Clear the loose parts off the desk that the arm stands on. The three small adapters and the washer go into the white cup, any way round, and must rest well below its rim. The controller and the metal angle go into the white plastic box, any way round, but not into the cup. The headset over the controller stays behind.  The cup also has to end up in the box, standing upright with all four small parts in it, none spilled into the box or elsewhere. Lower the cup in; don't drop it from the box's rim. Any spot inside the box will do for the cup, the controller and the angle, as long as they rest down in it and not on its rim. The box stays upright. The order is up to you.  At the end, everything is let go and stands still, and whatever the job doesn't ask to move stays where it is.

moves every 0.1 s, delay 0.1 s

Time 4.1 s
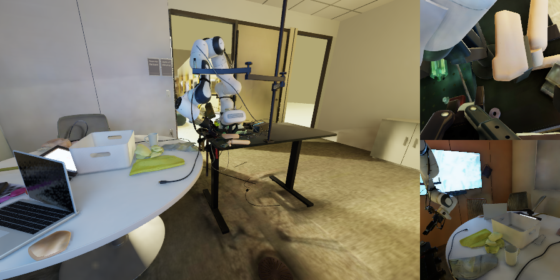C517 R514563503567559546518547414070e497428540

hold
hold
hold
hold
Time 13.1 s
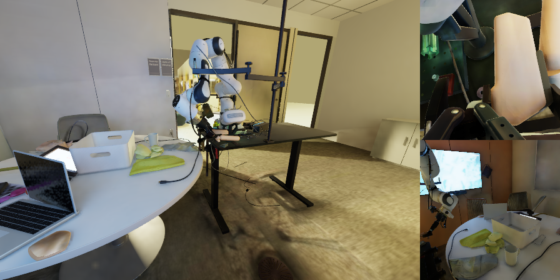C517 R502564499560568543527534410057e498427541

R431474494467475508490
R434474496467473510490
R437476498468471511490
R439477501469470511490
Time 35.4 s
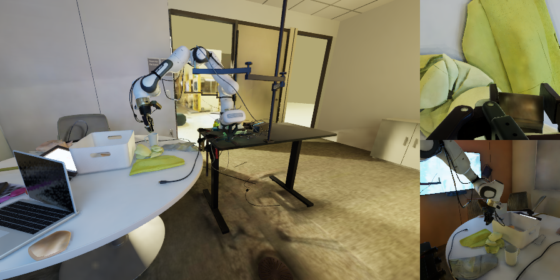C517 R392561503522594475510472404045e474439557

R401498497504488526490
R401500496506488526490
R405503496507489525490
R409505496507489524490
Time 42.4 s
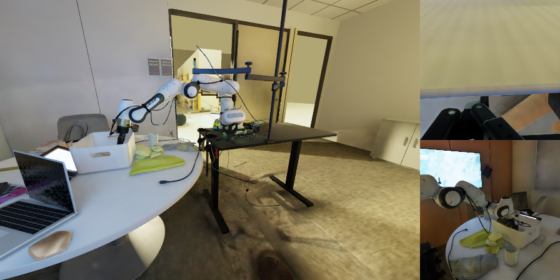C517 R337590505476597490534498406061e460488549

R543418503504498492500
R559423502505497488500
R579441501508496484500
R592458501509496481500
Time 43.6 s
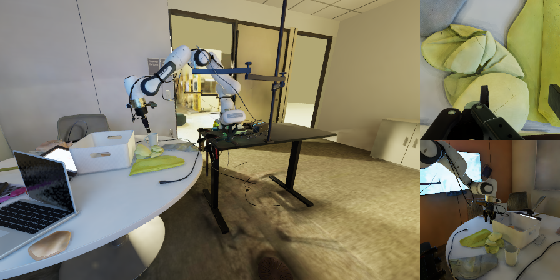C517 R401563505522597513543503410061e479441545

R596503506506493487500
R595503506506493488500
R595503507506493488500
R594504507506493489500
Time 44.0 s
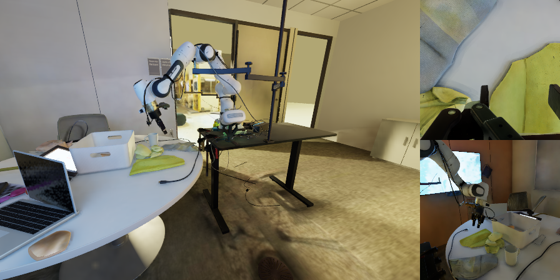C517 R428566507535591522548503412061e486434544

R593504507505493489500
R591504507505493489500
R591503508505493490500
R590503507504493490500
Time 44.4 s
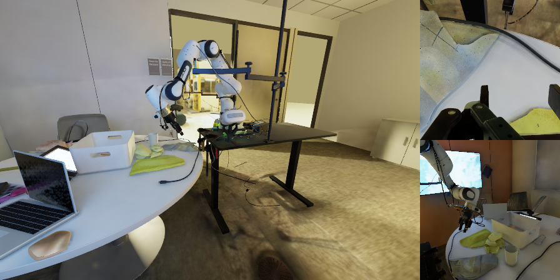C517 R455569510545583532554504416061e492430544

R590502506504493490500
R590502505503494490500
R585501503503495490500
R580500502502495491500
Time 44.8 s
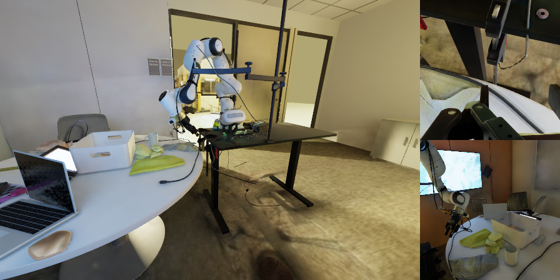C517 R478571513550576540559504419061e496427543

R568499501501496493500
R559498499500496494500
R545498497499497496500
R535497496499498497500
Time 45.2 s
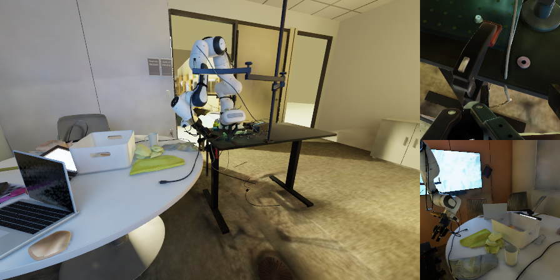C517 R500572516555569548564502423061e500426541

R522497494498499498500
R513497492497500499500
R507497491496501500500
R505497490496501500500
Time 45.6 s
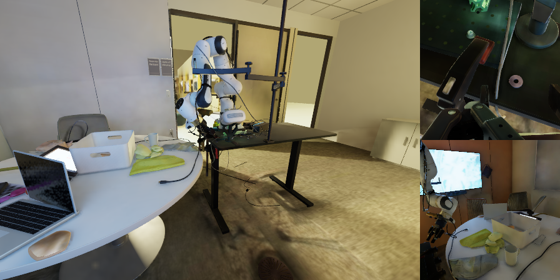C517 R504572517555567549565502424061e501426540

R504497490496501500500
R504497490496501500500
R503497491496500500500
R502499494497500500500
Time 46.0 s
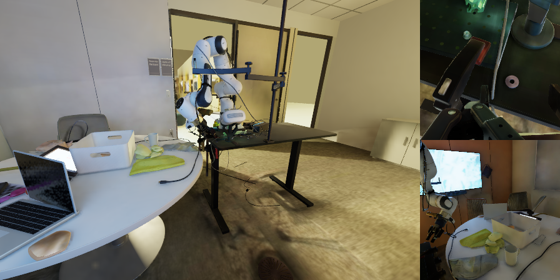C517 R505571515555568548565501424061e502426540

R501500497
hold
R499502501
R499502501
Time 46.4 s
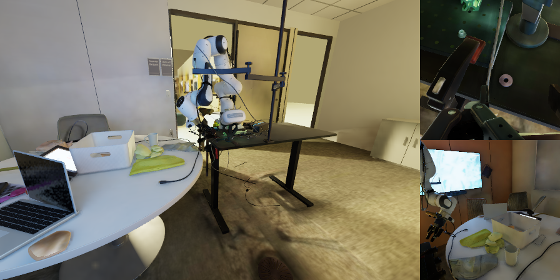C517 R505571514555569547564500424061e502425541

hold
hold
hold
hold
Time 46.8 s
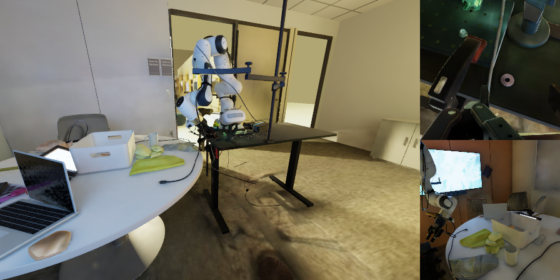C517 R505571514555569547565500424061e502425541

R506508501502490500467
R511515503504480499467
R513521505508469498470
R514525505511462497480
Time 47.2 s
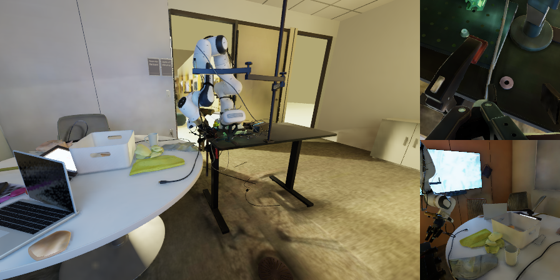C517 R508573516550568554574500433039e503427538

R511526506515460495489
R508526506518460493500
R503525510518466493500
R500526513517471493500
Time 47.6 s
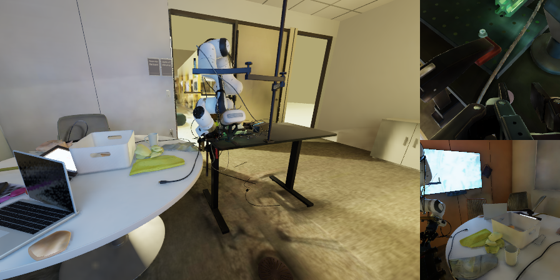C517 R514579519527558577594501466028e505435527

R496522514513481495500
R493517513510488497500
R490510507506493499500
R488504502504495500500
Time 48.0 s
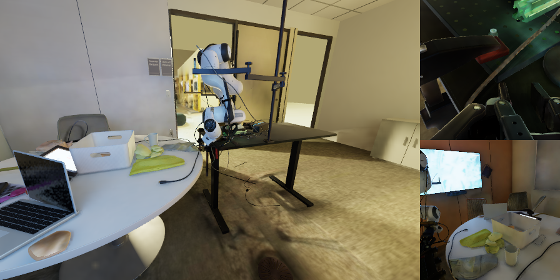C517 R516584523519549585598499479028e505442520

R488503498503496501500
R488503498502496501500
R489503498502497502500
R489504499503497502500
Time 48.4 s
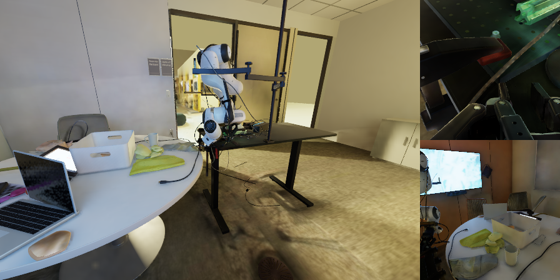C517 R516584523518549586598498480028e505443519

R491504499503498502500
R494504499
R497504499
R498503499
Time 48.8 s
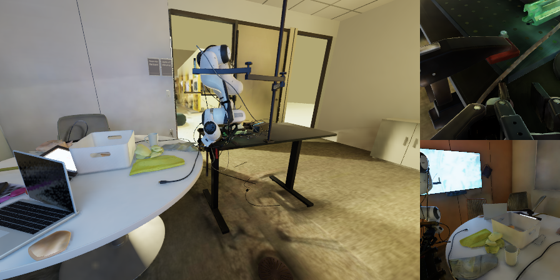C517 R514584523516546587598499482028e504445518

R499503499
R499503499
R500503499
R500503499
R498498497496503502508
R496493494494506503508
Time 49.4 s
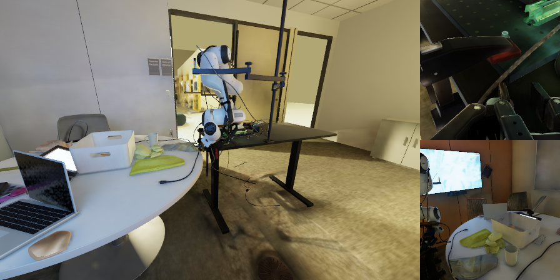C517 R513584523516546588598500482030e504445518

R493488491488514505507
R491484490484521507500
R491481492481528507500
R492478497481532507500
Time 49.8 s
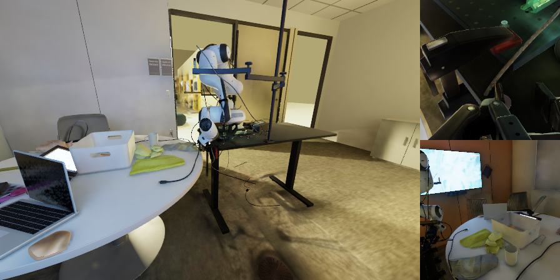C517 R510584519522554581596503472036e503442521

R494477502484532505500
R497477504486532504500
R503480506491522503500
R507484506494514501500
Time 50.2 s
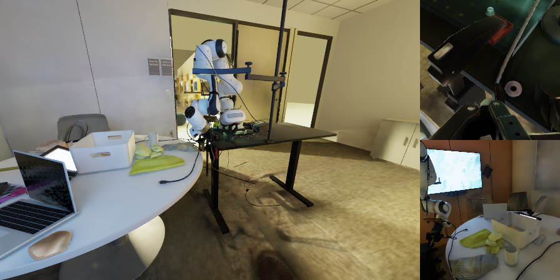C517 R504581517542568561582501442036e500433532

R511487506497507501500
R513489504498504500500
R512490504498503500500
R511490504498503500500
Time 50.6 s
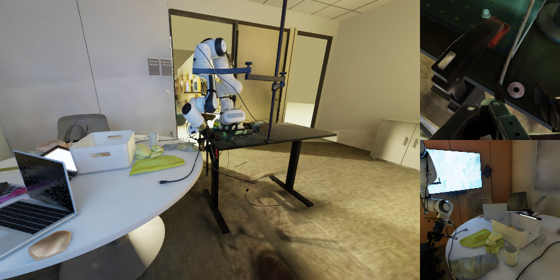C517 R505580517544569558579501439036e500430535

R509490503
R506491503
R503494501
R501498501
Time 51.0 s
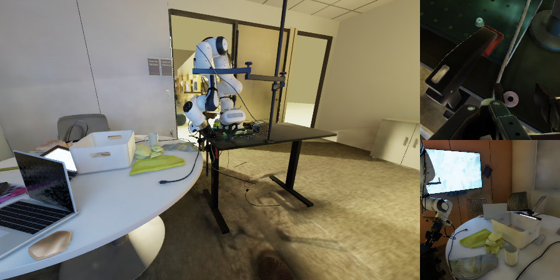C517 R507577518544570556578500438036e502428537

hold
R499503500
R499503499
R499503499
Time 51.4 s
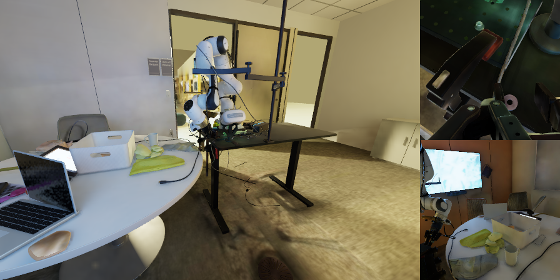C517 R507577519544570556578500438036e503427538

R499503499
R500503498
R500503498
R500503498
R499502498
R499501498
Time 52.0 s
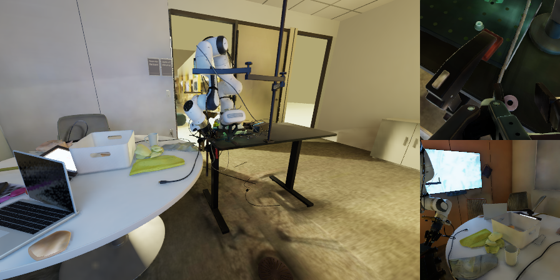C517 R508577519545570556578500438036e502427537

R498501498
R499500498
hold
hold
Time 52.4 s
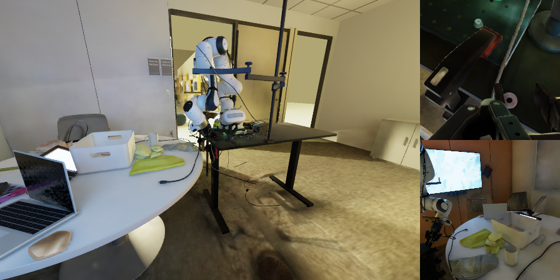C517 R507578518545570556578500437036e502428537

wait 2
R500499502
R500498502502493500495
R500498502503486500495
R499498502504480500500
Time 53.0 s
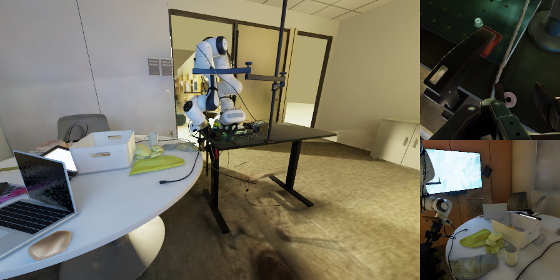C517 R507578518543569558580499440031e502428536

R499498502505477500500
R498499502506476500500
R497499502507476500500
R496500502508476499500
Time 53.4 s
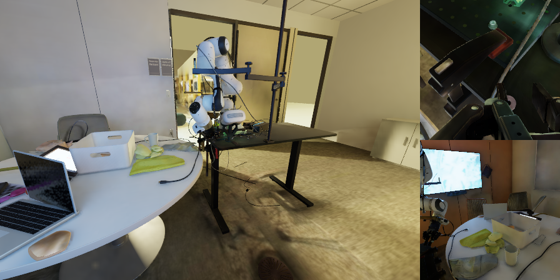C517 R508577519530566569591501459031e504430533

R496500502509477498500
R496503503510478497500
R496507504510478497500
R495513505508483498500
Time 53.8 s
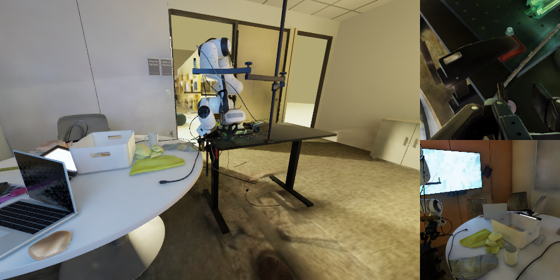C517 R508577520516560579598500480031e506433528

R496517505506488499500
R495517505504493500500
R494516504503496501500
R493513502502497501500
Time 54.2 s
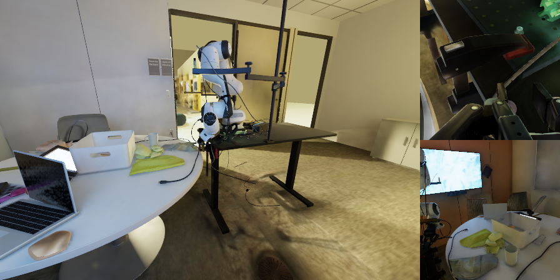C517 R509582521511556582599498488031e506438523

R493511501501497502500
R493508500500498502500
R493505500500498502500
R493504500500498502500
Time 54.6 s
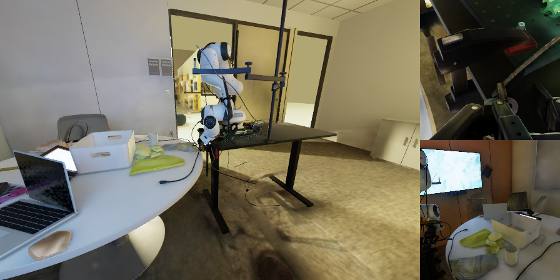C517 R509584522511555583599498488031e505440522

R493503500500498502500
R493503500500498502500
R493503500500498502500
R494503500500498502500
R496502500
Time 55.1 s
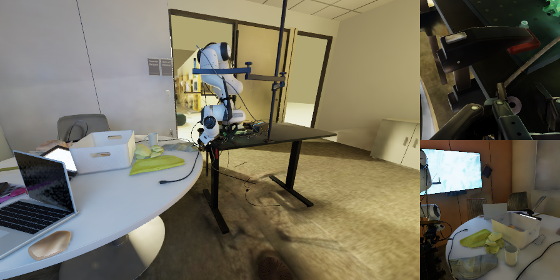C517 R507584522510555583599499489031e505440521

R499502500
hold
hold
hold
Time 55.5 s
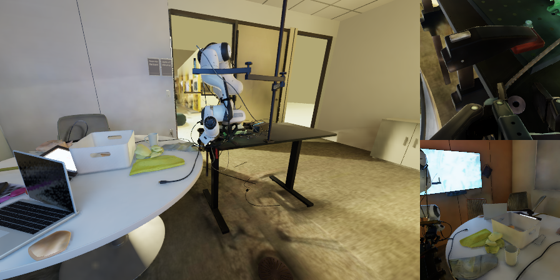C517 R507584522508554583600499490031e505441521

hold
hold
R500501500499500501469
R500501500499500501469
R500501500499500501471
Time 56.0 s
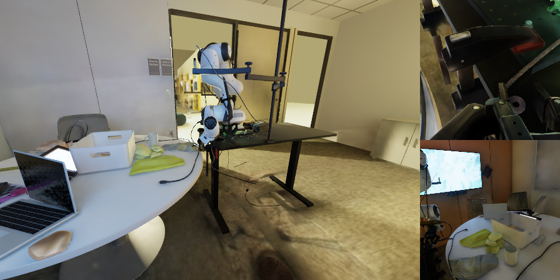C517 R507584522508554584600499491019e506441521

R500501500499501501481
R499502500499501501483
R499502500499501501484
R499502500499501501484
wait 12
R492495495498502501490
R485489491497503502490
R463484491493507503490
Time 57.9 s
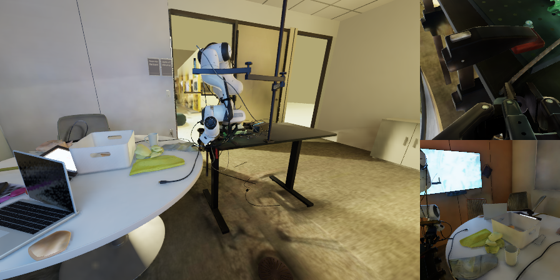C517 R506584521508555583600500490017e505440522

R445479494490510504490
R428477503487514505490
R419476510485516505490
R416479518484518505490
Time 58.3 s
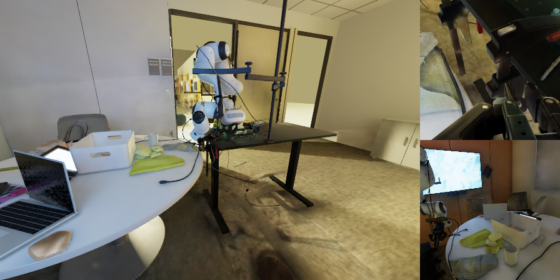C517 R487581519513563576598505479017e501436527

R418482523484518505490
R422485527485518505490
R425487528485518505490
R427489530485518505490
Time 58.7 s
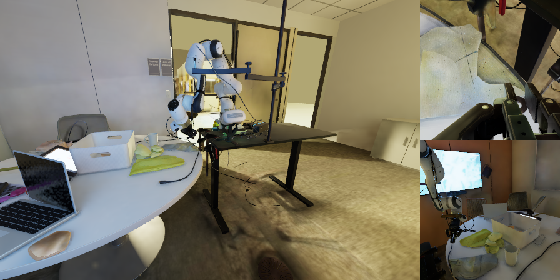C517 R460578526522575562592506460017e494432538

R428490530484518505490
R430491532483519506490
R431491534483519507489
R431492535483520508500
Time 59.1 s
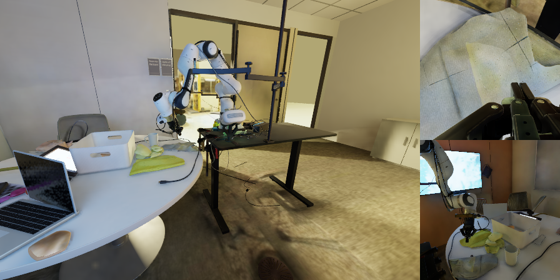C517 R439577536525584549584507446002e488431547

R431492536483520509500
R500500500500500500500
R500500500500500500500
R513502488502498499500
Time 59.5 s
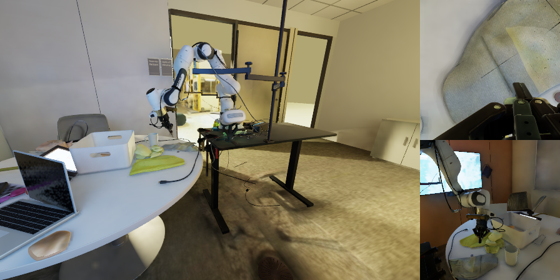C517 R423576545524590538577506437000e484431554

R507501493
R503499502
R502499504
R502499504
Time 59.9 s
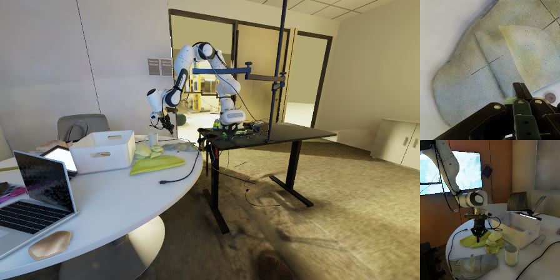C517 R424576543523589538578507438000e485431552

R503499503
R503499502
R503499501
R504499500
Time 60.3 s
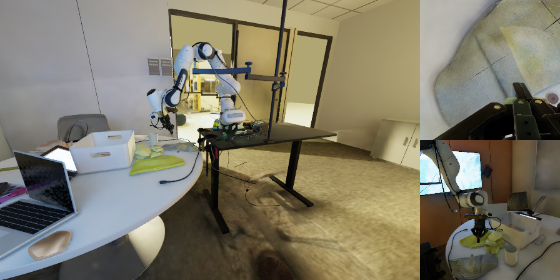C517 R423576544523589538577507436000e484431552

R504499498
R504499498
R504499499
R503498500
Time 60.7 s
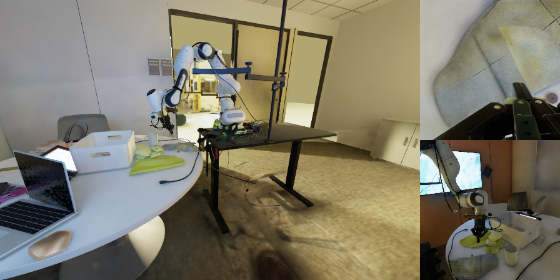C517 R424576543524590538577507436000e484431553

R502498501
R501498501
R501498501
R501498500
R501498500
R501498500
hold
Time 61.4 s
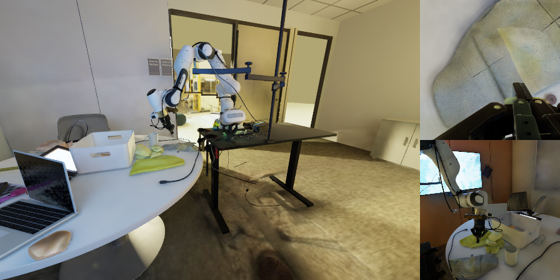C517 R424576544524589538577507436000e485431553

hold
hold
hold
hold
R503507495496497501534
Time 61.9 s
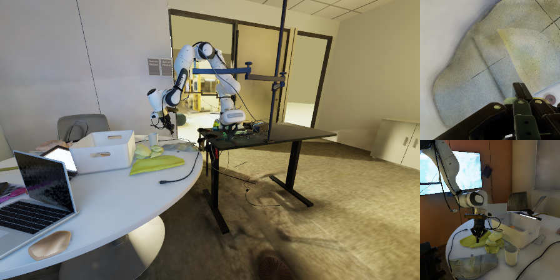C517 R425576544524589538576507436000e485430553

R507513491492494502534
R512522485487490504531
R516528482483487505522
R519530480482486506513
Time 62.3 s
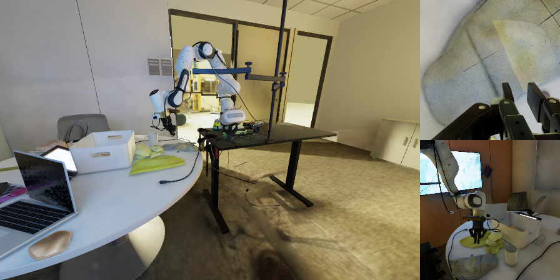C517 R427581540519593531581504441031e485430554

R520531480481485506500
R519528482483486506500
R517526483484487506500
R513524486487488506500
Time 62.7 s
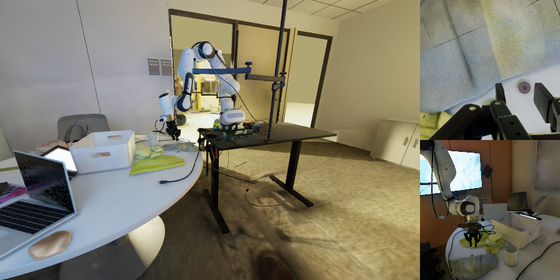C517 R433589534510598517588500452034e484430555

R509524487489490506500
R505523490491491505500
R503522492493492504500
R499517495495494503500
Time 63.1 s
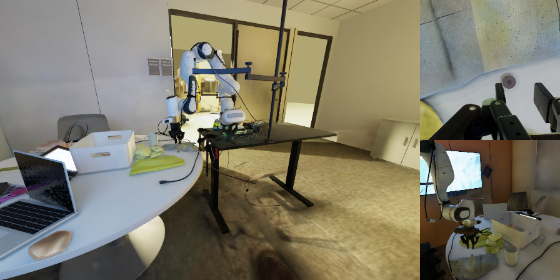C517 R437594531504600509591500459034e483431555

R497513498497496502500
R495509499498497501500
R494507499499497501500
R494506499499497501500
